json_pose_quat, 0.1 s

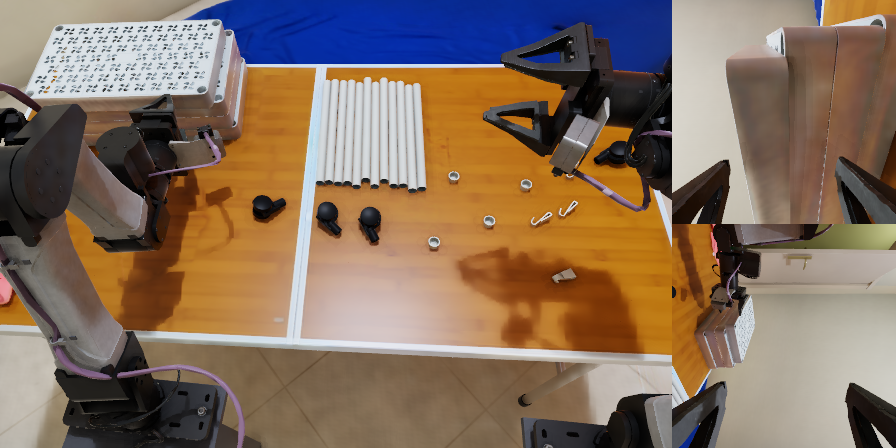R 323 -121 322, 7 100 0, -1 0 100, 77. L 444 364 114, 98 9 -15, -15 -1 -99, 66. Camera -73 2 704, 49 9 -87, 10 -99 -5
{"right": {"position": [0.323, -0.121, 0.322], "rotation": [0.026, 0.021, 0.707, 0.706], "gripper": 0.077}, "left": {"position": [0.444, 0.364, 0.114], "rotation": [0.481, -0.560, 0.513, -0.438], "gripper": 0.066}}

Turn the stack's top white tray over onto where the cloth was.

{"right": {"gripper": 0.076}, "left": {"position": [0.465, 0.361, 0.118], "rotation": [0.498, -0.544, 0.499, -0.455], "gripper": 0.067}}
